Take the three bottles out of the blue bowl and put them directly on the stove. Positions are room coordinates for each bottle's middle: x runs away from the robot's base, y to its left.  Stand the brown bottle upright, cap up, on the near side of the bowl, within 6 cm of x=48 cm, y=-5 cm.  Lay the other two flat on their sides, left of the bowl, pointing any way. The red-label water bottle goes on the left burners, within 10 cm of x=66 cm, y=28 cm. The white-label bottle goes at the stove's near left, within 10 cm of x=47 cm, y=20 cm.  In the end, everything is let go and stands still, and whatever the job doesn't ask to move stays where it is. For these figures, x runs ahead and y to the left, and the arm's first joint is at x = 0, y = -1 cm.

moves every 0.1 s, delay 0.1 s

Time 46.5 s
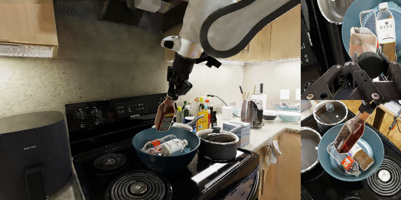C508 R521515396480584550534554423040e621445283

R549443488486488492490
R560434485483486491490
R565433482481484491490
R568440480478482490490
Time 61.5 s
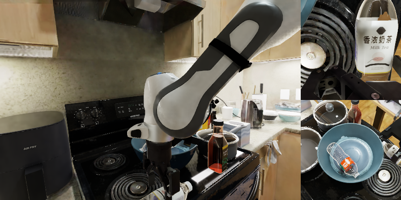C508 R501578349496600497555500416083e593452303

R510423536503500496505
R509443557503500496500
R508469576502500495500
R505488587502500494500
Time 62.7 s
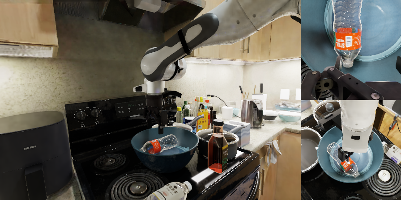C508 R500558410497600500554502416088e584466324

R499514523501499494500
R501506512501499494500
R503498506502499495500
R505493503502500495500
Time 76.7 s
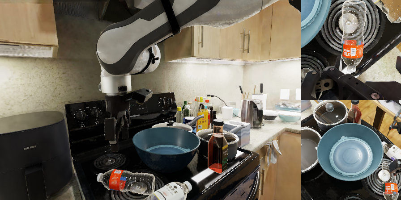C508 R472552363500600500484500401088e578462309

R498498500
R498499500
R498499499
R498499499
R498499499
R498499499
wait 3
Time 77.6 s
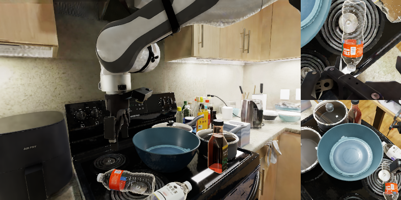C508 R472551363500600500484500401088e578462309

hold
hold
hold
hold
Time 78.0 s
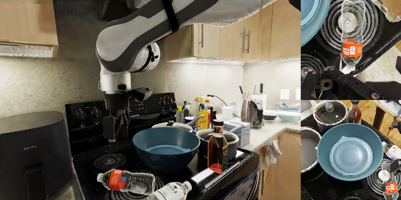C508 R472551363500600500484500401088e578462309

hold
hold
hold
hold
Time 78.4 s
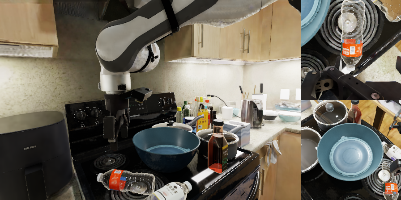C508 R472551363500600500484500401088e578462309

done
